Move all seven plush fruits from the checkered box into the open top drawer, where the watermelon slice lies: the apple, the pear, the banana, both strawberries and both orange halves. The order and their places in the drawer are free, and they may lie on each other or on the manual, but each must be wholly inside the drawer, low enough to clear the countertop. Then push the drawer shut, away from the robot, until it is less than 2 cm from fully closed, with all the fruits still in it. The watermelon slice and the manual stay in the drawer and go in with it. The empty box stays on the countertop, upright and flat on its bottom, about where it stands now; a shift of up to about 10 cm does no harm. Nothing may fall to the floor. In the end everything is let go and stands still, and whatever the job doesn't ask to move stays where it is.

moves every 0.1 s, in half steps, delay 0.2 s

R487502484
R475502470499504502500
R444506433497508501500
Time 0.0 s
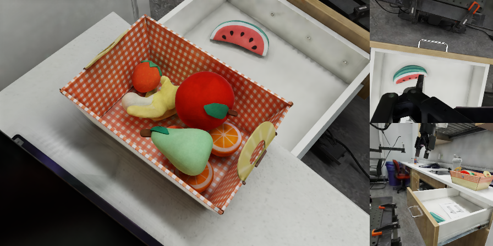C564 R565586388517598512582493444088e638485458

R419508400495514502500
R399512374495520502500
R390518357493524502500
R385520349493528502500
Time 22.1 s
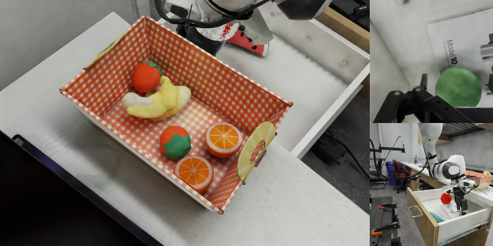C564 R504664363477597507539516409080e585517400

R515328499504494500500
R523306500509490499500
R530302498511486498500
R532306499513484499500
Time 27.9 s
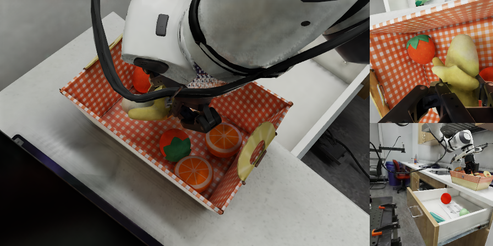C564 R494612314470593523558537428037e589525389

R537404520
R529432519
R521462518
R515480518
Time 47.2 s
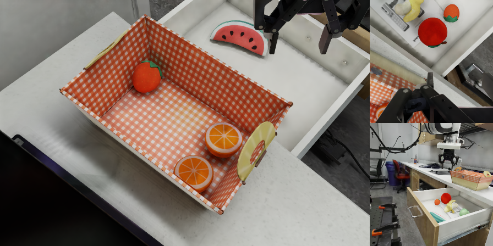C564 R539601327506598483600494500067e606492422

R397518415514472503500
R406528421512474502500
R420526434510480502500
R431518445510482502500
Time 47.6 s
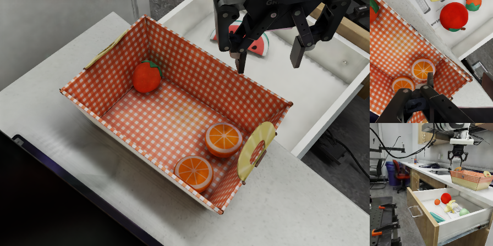C564 R525596314506599487599496513067e597500413

R448510462508486501500
R461504473508488503500
R474500488508490503500
R485498499508492503500
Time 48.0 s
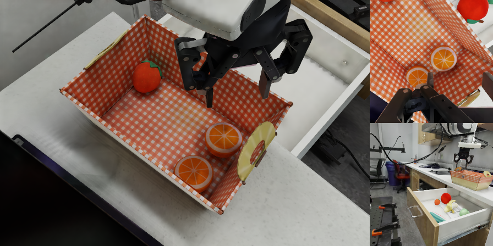C564 R516600306507599488598496518067e588510405

R493498506508492503500
R496498511508494503500
R497498514508494503500
R499498515508494503500
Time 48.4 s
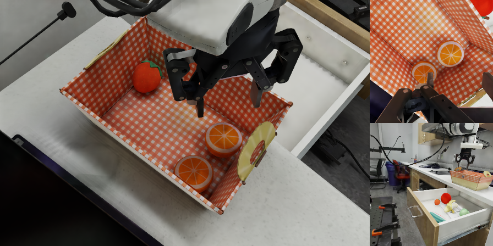C564 R514600303506599488598496519067e586514402

R498498512508494503500
R499500508506496502500
hold
hold
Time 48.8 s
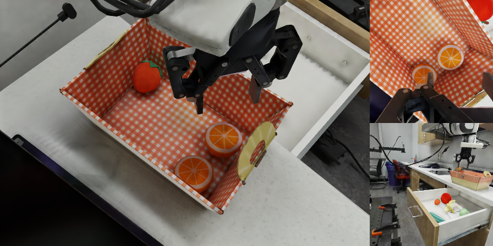C564 R514599305506599491598496521067e586514402

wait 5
R500522496
R499544491
R500572487
R498592482
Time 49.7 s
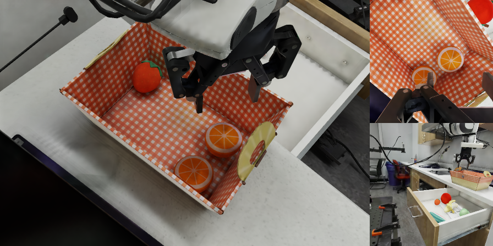C564 R514600305506600493598496522067e586514401

R498588482
R499590485
R501588485
R502578490
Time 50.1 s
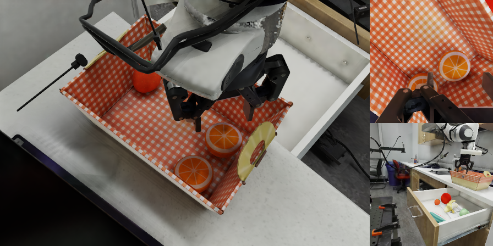C564 R514612304507600494597495522067e584519398

R503572491
R504554495
R503538497
R503522499497502503460
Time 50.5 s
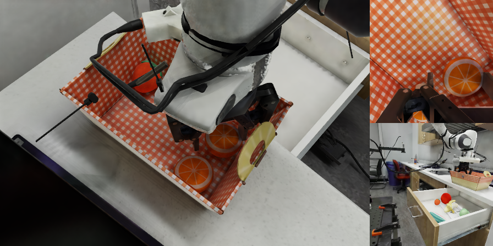C564 R514624302507600494597495522067e582523396

R503514499497502503460
R503508499497502503460
R503506499497502503460
R502504501497502501460
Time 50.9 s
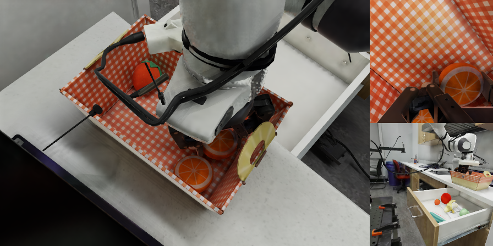C564 R514628302507600494597495522050e582525395

R502504501497502501460
R503484503497502501460
R504462508497502501460
R507420515
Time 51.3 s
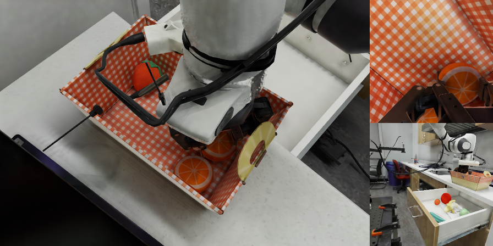C564 R514628301506600493597495522043e582525395

R510380525
R515350533
R523334542
R528344545502502494490
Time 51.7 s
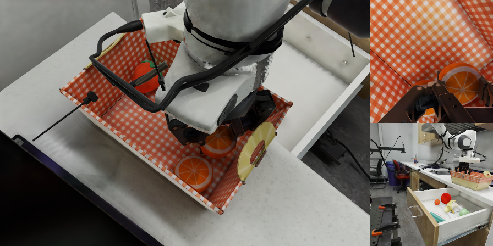C564 R513620301504600491597498522043e583522397

R531360543502502494490
R529398536502504494490
R528428529503504492490
R524460522503504492490
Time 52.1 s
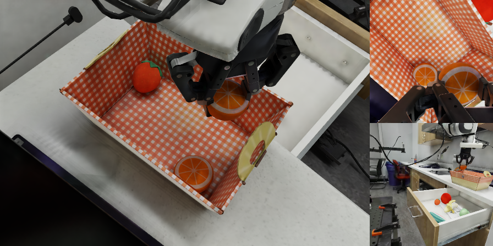C564 R514598304503600491597499522043e587513402

R522482516503504492490
R517490513500504494490
R517492513500504494490
R516490510500504494490
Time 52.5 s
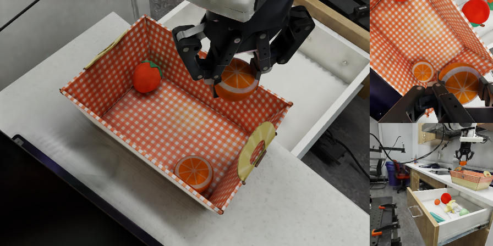C564 R515592306503600492597499523043e589510404

R516488510500504494490
R514488509500504494490
R515490506
R512492502
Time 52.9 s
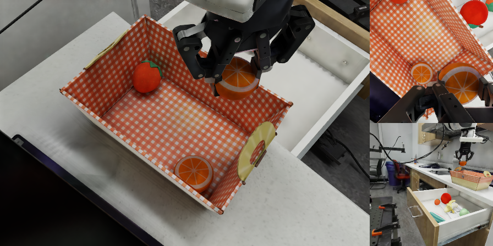C564 R516592307504600493598498522043e589510404

R508498501
R503502499
R501504498
hold
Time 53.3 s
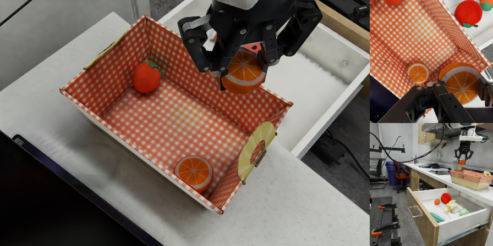C564 R517590308506600492598496521043e590509405

R497502497
R497500497
R497500497
R497500497
R497500497
R497500497
R497500497
R497500497
R497500497
R497500497
R497500497
R497500497
R498504518
R498508540
R501516585497506501490
R506522628497508501490
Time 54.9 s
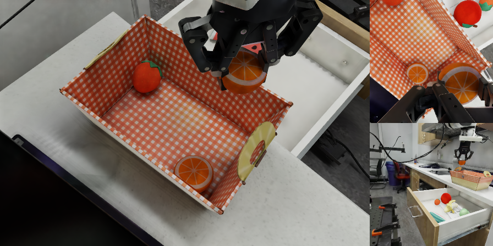C564 R517591308506600492598495520043e590508406

R514530665496510500490
R521534687495512502490
R527546693495512502490
R532556691495514502490
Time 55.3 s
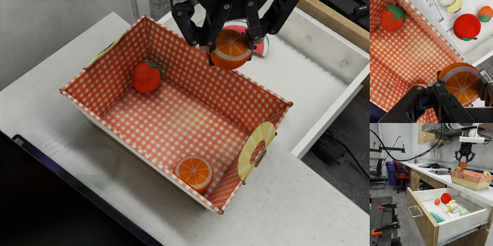C564 R515595322507599491599495514043e592503412

R534576679494514504490
R533592666492516504490
R532614640492516504490
R529630619492516504490
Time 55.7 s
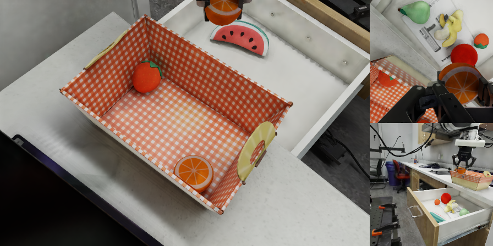C564 R515604347506599489600495505043e598495423

R522644596494514504490
R517652581494512504490
R511658564496510505490
R504666553496508505490
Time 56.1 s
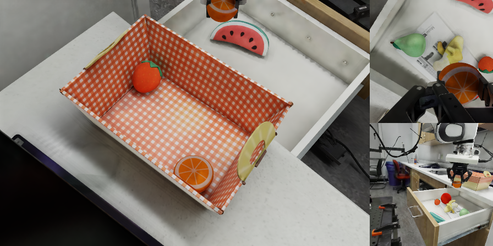C564 R518624364504599485600495494043e598494426

R500658534497506503490
R499650519
R495626507
R492606497
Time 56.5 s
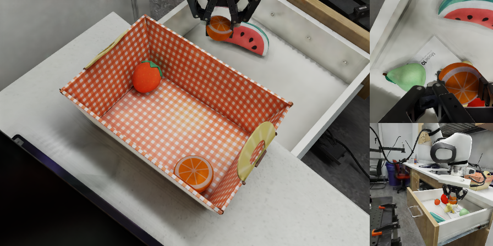C564 R520647372503599483599495487043e589500422

R488576493499496504490
R486554491498494506490
R488534493498494506527
R489520494497494503527
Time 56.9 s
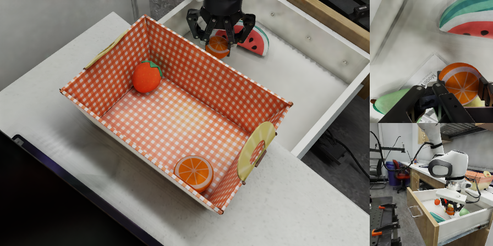C564 R520663373503599484599495485043e580508418

R491510495497494503527
R491506497499494504520
R492482497499494504511
R494458498499494504500
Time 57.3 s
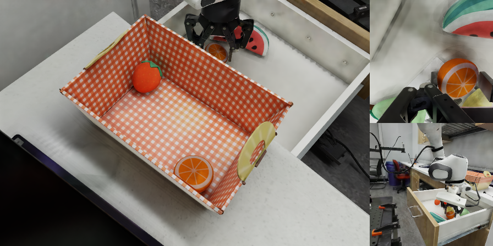C564 R520666372503599483599495485063e578510417

R496408499
R500362500499496502500
R505324491498500499500
R509304486499504497500
